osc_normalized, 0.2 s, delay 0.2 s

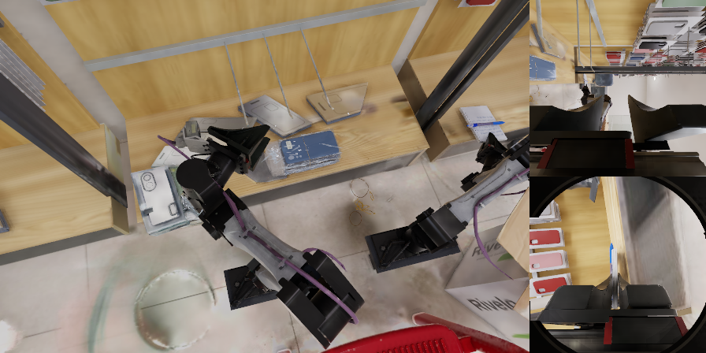R 276 -638 28, 68 -71 -19, -13 14 -98, 9. L 263 151 418, 72 -70 0, 1 1 100, 49. Camera -81 225 1076, 35 -8 -93, -23 -97 0

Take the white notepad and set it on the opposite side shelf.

[-0.003, -0.001, 0.003, 0.000, 0.000, 0.000, 0.45, 0.000, 0.000, 0.000, 0.000, 0.000, 0.000, -0.15]
